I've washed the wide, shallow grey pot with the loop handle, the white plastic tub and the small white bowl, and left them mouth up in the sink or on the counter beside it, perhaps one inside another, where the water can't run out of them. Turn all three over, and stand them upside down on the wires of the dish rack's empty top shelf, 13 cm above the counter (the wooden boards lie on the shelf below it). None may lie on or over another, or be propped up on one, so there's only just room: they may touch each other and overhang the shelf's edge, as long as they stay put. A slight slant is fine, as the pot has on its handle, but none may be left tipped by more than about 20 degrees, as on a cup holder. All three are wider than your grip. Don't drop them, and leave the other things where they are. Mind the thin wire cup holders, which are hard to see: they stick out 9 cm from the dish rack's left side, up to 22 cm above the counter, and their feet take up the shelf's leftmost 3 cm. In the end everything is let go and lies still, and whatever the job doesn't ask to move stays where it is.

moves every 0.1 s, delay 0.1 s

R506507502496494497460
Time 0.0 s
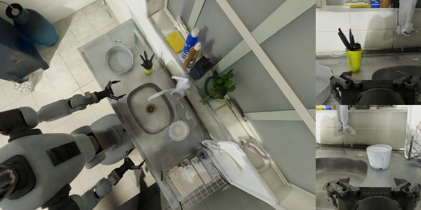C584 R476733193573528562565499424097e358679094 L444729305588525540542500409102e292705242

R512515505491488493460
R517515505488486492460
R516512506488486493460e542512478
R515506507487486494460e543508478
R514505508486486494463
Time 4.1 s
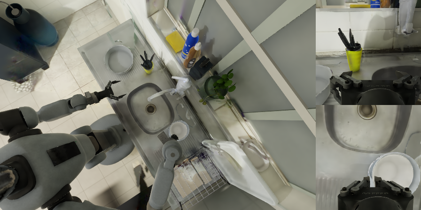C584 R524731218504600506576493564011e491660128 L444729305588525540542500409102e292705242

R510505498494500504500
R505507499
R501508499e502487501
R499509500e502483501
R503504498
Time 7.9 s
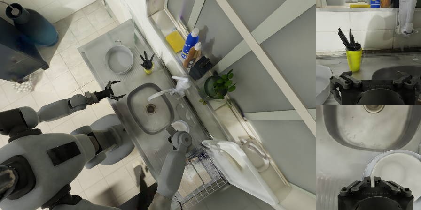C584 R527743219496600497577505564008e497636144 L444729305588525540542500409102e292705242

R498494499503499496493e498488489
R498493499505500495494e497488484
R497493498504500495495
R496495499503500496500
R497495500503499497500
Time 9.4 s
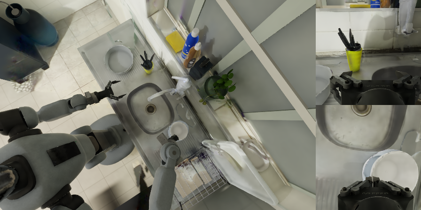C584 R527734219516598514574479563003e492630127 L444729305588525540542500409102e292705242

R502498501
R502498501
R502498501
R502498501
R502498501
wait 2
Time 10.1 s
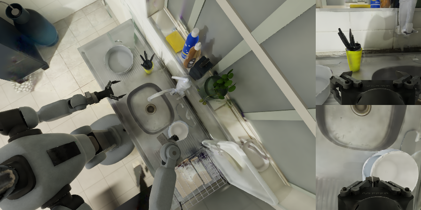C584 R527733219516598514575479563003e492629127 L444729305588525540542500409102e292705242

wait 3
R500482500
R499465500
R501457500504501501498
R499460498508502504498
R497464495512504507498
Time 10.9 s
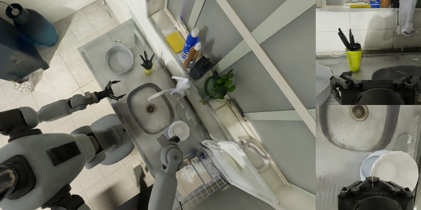C584 R526719218513597519576478561003e489626121 L444729305588525540542500409102e292705242

R496465494515505509498
R495466492516506509498
R495467491516507508498
R494469491515507508498
R495471489515508508498
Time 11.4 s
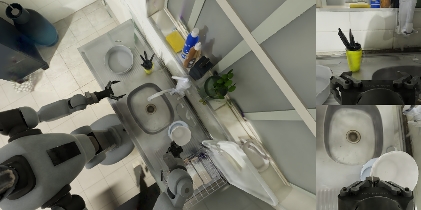C584 R523701215501590544586476546003e480630104 L444729305588525540542500409102e292705242

R497473486515508508498
R498476484515508508498
R499479482516508508498
R500483480515509508498
R500486477514509509498
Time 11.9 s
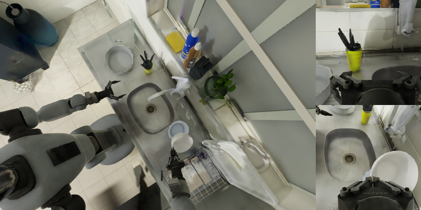C584 R522689207497574567595480526003e467637089 L444729305588525540542500409102e292705242

R499487478515508509498
R501489477515509508498
R503491475515510508498
R501494475515509509498
R501496475515508509498
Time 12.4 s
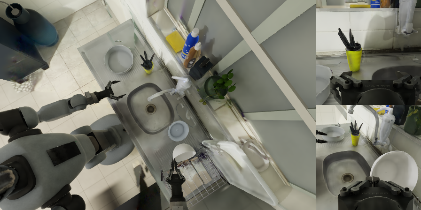C584 R522682195499549587600492506003e452644077 L444729305588525540542500409102e292705242

R503498474515509508498
R503499474515509508498
R502501474515508509498
R502501475515508509498e480496492
R501502475514508508498e482494493
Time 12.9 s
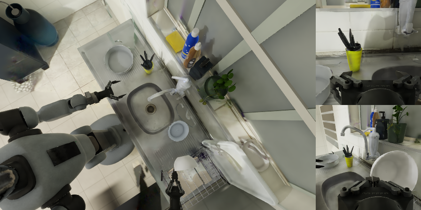C584 R523679184506525597600506492003e441646072 L444729305588525540542500409102e292705242

R501504475514508508498
R501504475515507508498
R501507475515507508498
R502507475515507508498
R500508475515507508498
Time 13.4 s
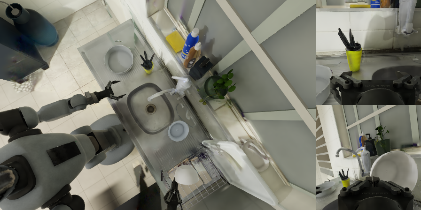C584 R525679171519496598596524483003e435645070 L444729305588525540542500409102e292705242

R500508476515507507498
R500509476516507507498
R500510477516507507498
R499510478515506507498
R499509478516506507498e517497506
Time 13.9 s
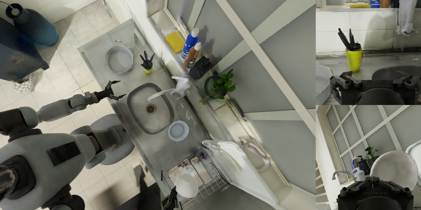C584 R526681160532472591590539480003e437645071 L444729305588525540542500409102e292705242

R500510478516506507498e521498508
R498514480515505507498
R498512479515506506498
R497513481515505506498
R499509477518507505498
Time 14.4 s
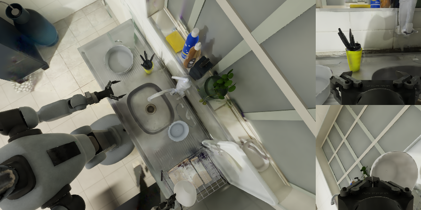C584 R526686147547450573582555485003e439653074 L444729305588525540542500409102e292705242

R500508477519507504498e462556498
R500508477519506504498e461556502
R502509476518507504498
R501510476518507504498
R500511476518507504498e466549516
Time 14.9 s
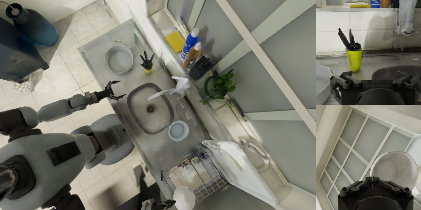C584 R527691135559435548576565495003e424677076 L444729305588525540542500409102e292705242

R499512477518506503498e462552520
R501511476518507502498
R502509482514505502498
R500508487511504501498e480529520
R499505493506502500498e479526519
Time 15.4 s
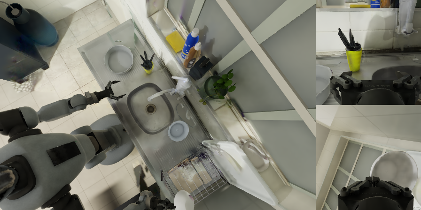C584 R527696127565429527573568505003e414693083 L444729305588525540542500409102e292705242

R500503491506503500498
R501502491506502500498
R500504494506502501498e486519518
R499504495506502501498e484521521
R499503492507502500498
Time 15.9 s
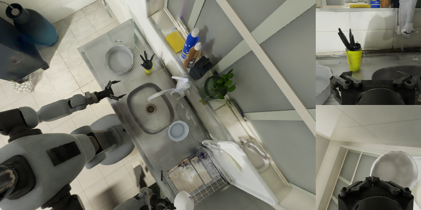C584 R528699122567428516572569510003e406703092 L444729305588525540542500409102e292705242

R500502494505501499498
R500502495504502500498e491514516
R499502498e491512514
R498499498
R499497501
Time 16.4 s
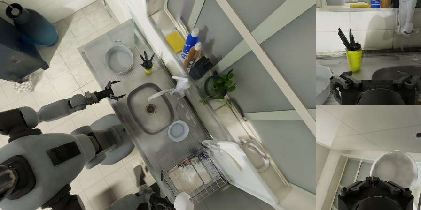C584 R528700120568427511572569511003e404709097 L444729305588525540542500409102e292705242

R499498502
R499499501
R499499501
R499499501
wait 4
R498511502500499499498
R496522504500498499498
R497529504500498501498e500517521
R497526503e498517523
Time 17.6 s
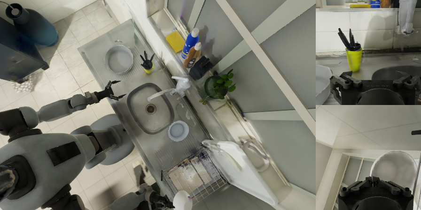C584 R526707123566426514572568514003e405711100 L444729305588525540542500409102e292705242

R499517498
R498512498
R496513498500500500498
R495516498e494510516
R498514498e491511518
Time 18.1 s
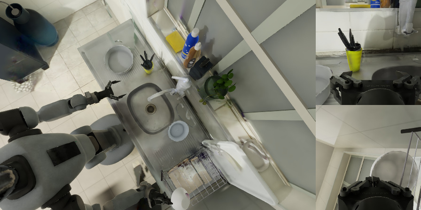C584 R524710123563424514575565515003e404715106 L444729305588525540542500409102e292705242

R500515497500501503498
R500515497499501503498
R500517497499501504497
R499518498500501504497e494507513
R499519498500500504514e494508516
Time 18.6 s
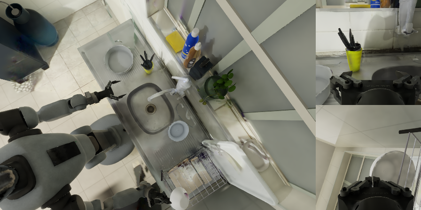C584 R523713123563424514575565514005e403718111 L444729305588525540542500409102e292705242

R500516498500501503496
R501508497500501502494
R502502499500500501495
R501504499499500502495
R501505499
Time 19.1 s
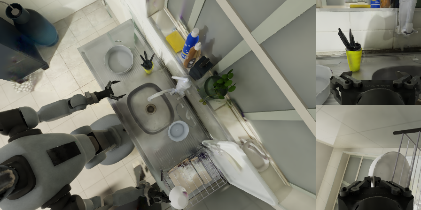C584 R523716122565425514573566514008e401720114 L444729305588525540542500409102e292705242

R501505499
R501505499
R501504499
R501504499
R495505499499500505540
R488506498498500510540
R482510497499500507540
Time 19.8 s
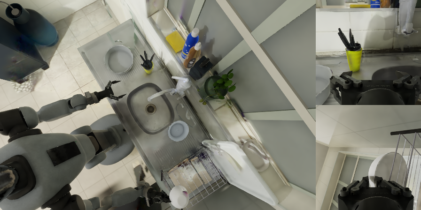C584 R521719122571432515567573513035e398718112 L444729305588525540542500409102e292705242

R483514498500500502524e486501507
R485513497496501504512e483497503
R486510493493502508505
R490498493487501507500
R497491495484500506500
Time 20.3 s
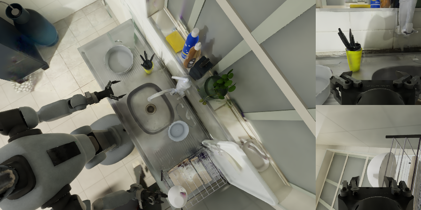C584 R514725120579442521558581503059e387713108 L444729305588525540542500409102e292705242

R501487494482499503500
R500488495481499501500
R501491495481499501500
R502492496482498500500
R504492497482498499500e501486485
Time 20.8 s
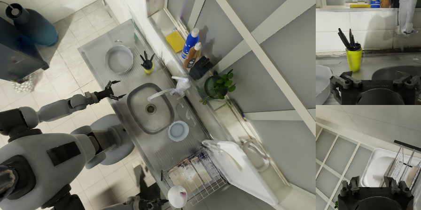C584 R515721117581456539555580477059e382703097 L444729305588525540542500409102e292705242

R505493497481499499500e502487486
R505494496482499498500
R506494497482498498500
R507496498482498498500
R506495498481498498500
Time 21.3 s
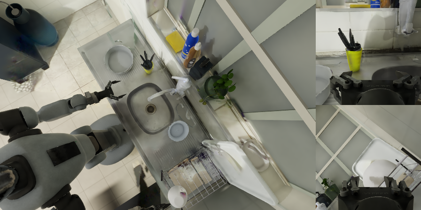C584 R518720115579472555557565450059e384694088 L444729305588525540542500409102e292705242

R506496498481498498500
R506495498482499498500
R506496500482499498500
R504495501482499498500
R504496501482499498500
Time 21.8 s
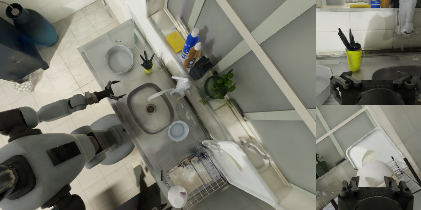C584 R521720114578491562559544432059e385684081 L444729305588525540542500409102e292705242

R503497501481499498500
R503497502481500498500
R502496503482500498500
R500497505483500498500
R499498505482501497500
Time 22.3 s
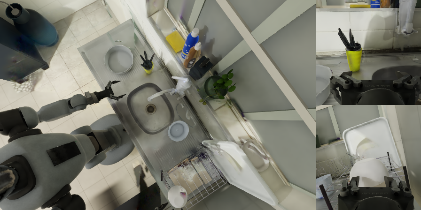C584 R522721113580510560558517420059e383673077 L444729305588525540542500409102e292705242

R497498507482501497500
R495498507483502497500e491478496
R496497506490501498500
R497498507
R500498503
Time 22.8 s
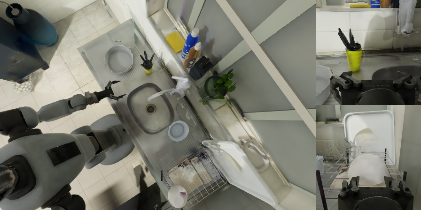C584 R521721114581519555556499417059e380667075 L444729305588525540542500409102e292705242

R500498503
R500499503
R500499502
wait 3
R507499509501497500500
R514498517501494500500
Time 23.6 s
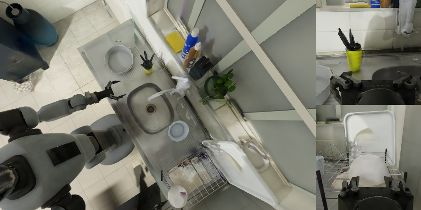C584 R523720117580518558559500419059e383667075 L444729305588525540542500409102e292705242

R519499518500496500500
R519500516
R519501517
R519500518
R519500518e522499495
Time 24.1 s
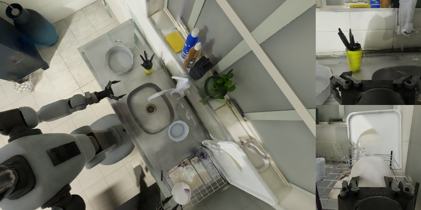C584 R532720125579519559560499420059e393669073 L444729305588525540542500409102e292705242

R519500518e523498495
R518500518
R518500517
R519500516
R520501516
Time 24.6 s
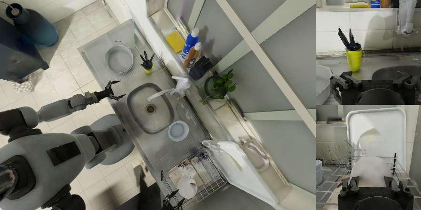C584 R542720134578518559560499420059e403670071 L444729305588525540542500409102e292705242

R520501516
R519501517
R519500516501501500500e525496499
R519500516e526494499
R519501516
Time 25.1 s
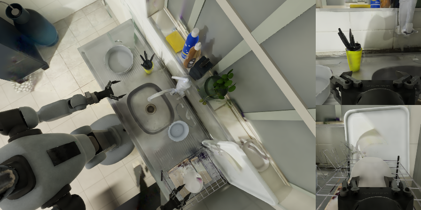C584 R552720142579518559560500420059e415670071 L444729305588525540542500409102e292705242

R519501516
R519501516
R519501516
R520501516499501500500
R520501516e528494504
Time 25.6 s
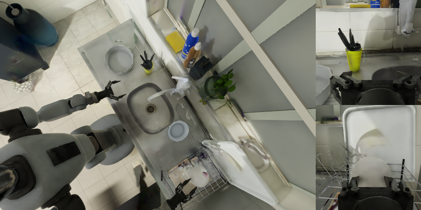C584 R562720151579518558559499419059e428670073 L444729305588525540542500409102e292705242

R519501517e528493505
R519501516
R520501515
R520501515
R512500508
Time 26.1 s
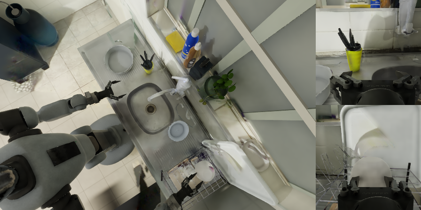C584 R571720159579518558559499420059e438670076 L444729305588525540542500409102e292705242

R511500507
R513501508500501500500
R513501509e502522510
R507501505e496521508
R505501504
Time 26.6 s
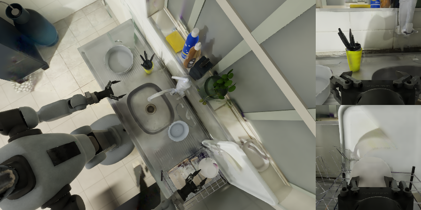C584 R575720162580518558559499419059e441676079 L444729305588525540542500409102e292705242

R507500504
R507500505
R506501504e497519509
R505501504e495522510
R506500504
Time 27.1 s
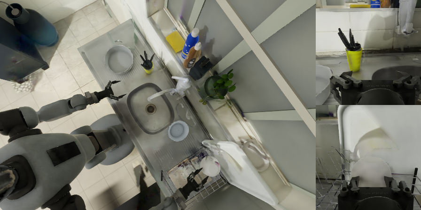C584 R578720165580518558559499419059e441682082 L444729305588525540542500409102e292705242

R505500503
R503500501
Re497507503
Re497507503
hold
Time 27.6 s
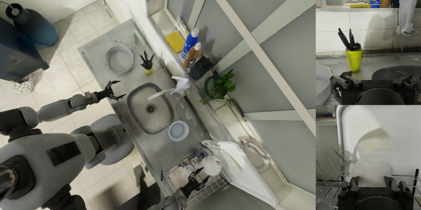C584 R579720166580518558559499419059e440684083 L444729305588525540542500409102e292705242

hold
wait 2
R487490493498500500500
R473480485496499500500
R476472496490494500500
R485472509484492499500
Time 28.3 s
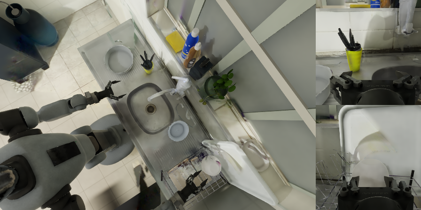C584 R572714162578523558561494421059e438677079 L444729305588525540542500409102e292705242

R492468517483491498500
R493472519484491499500
R496474522484490499500
R498475524483490499500
R499476526483490499500
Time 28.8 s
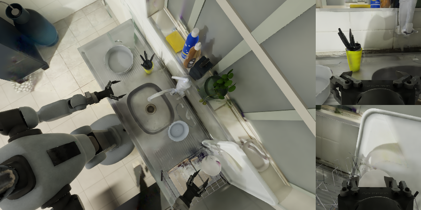C584 R570700172568542560573469439059e446655076 L444729305588525540542500409102e292705242

R498477528484490499500
R493480529484490500500
R488484530484490500500
R481489531485490501500
R477494531487490502500
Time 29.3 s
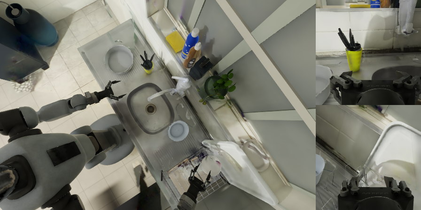C584 R566693185558558557581457460059e457637081 L444729305588525540542500409102e292705242

R480496524490492501500e512483510
R479500522491492501500e510488510
R474504525490492503500
R475503524490492502500
R475504523490492502500
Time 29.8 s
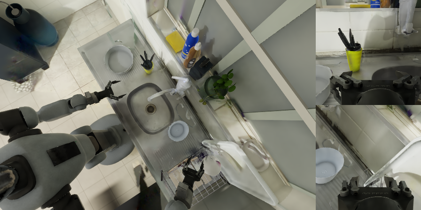C584 R555692197549569553587454480059e464625088 L444729305588525540542500409102e292705242

R473509522489491503500
R475507520491492503500
R476512517490492503500
R474518517488491504500
R479515514490493503500e511471528
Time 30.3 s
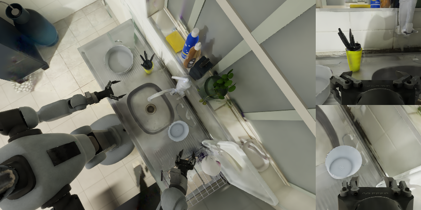C584 R543698206537581545591458501059e470613098 L444729305588525540542500409102e292705242

R481518512490493503500e510471532
R480524510488492503500
R483521509490493503500
R483522508490493504500e510479537
R482525510488492504500e511476548
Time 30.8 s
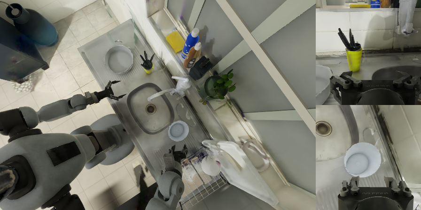C584 R533707211527590534592465519059e476601115 L444729305588525540542500409102e292705242

R486521507490494502500
R486521506490495503500
R485522507490494504500e508488544
R485521510491494503500e505487546
R493513502494497501500
